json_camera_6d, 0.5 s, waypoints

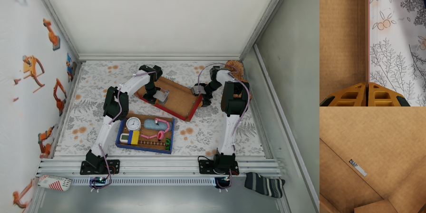R 240 -52 1101, -50 48 72, -24 -87 42, 92. L -31 -24 1062, 18 64 74, -49 71 -50, 2. Camera 946, 0 -50 -87
{"right": {"position": [0.240, -0.052, 1.101], "rotation": [-0.833, -0.032, -0.552, -0.244, -0.875, 0.419], "gripper": 0.092}, "left": {"position": [-0.031, -0.024, 1.062], "rotation": [0.852, 0.280, -0.443, -0.494, 0.712, -0.499], "gripper": 0.002}}

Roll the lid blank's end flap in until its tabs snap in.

{"right": {"position": [0.232, -0.044, 1.083], "rotation": [-0.809, -0.003, -0.588, -0.280, -0.877, 0.390], "gripper": 0.092}, "left": {"position": [-0.013, -0.039, 1.065], "rotation": [0.823, 0.296, -0.484, -0.511, 0.759, -0.403], "gripper": 0.000}}
